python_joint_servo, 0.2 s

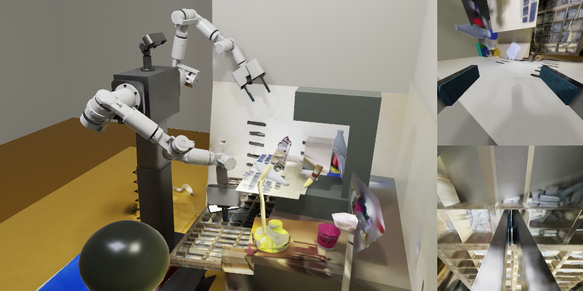R joints -41 107 28 -30 31 71 -43, 423 -87 -237, 10 -6 -99, 100 0 10, 1. L joints 107 -98 77 105 10 23 68, 460 380 288, 56 -3 -83, -83 2 -56, 94. Camera 939 -1617 742, -32 88 -34, 94 34 0
right.servo_j([-0.722, 1.866, 0.481, -0.515, 0.534, 1.240, -0.753])
right.gripper.move(0.001)
left.servo_j([1.868, -1.702, 1.346, 1.839, 0.168, 0.409, 1.190])
left.gripper.move(0.094)

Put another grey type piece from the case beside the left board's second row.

right.servo_j([-0.715, 1.838, 0.462, -0.606, 0.549, 1.303, -0.715])
right.gripper.move(0.000)
